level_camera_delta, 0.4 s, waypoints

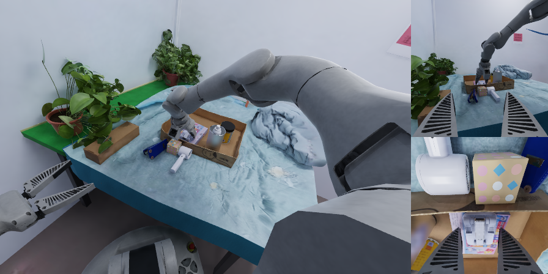R 16 572 735, 21 82 53, -93 -1 37, 80. L -289 463 313, 56 0 83, 83 0 -56, 110. Base. Head -24 41. Camera 632, 13 61 78, 98 -20 0

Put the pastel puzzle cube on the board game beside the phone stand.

R488459476500497503496 L500500500500500500499 B500500500 E500500
